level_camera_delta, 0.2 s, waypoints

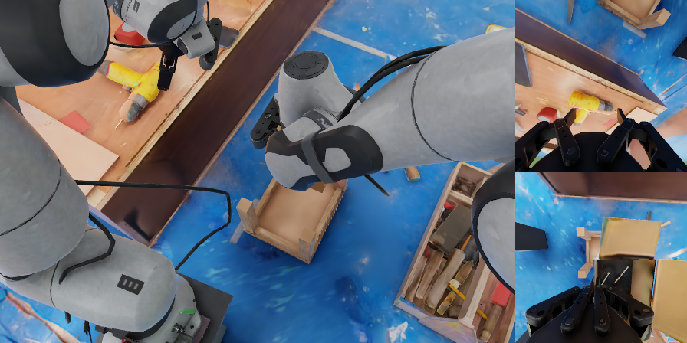R 29 805 409, 0 100 -1, 47 1 88, 3. L -291 713 643, -42 90 6, -9 3 -100, 86. Camera 1184, -8 89 46, 100 9 0

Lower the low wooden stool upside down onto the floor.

R458564508500509500497 L493488508496498500501
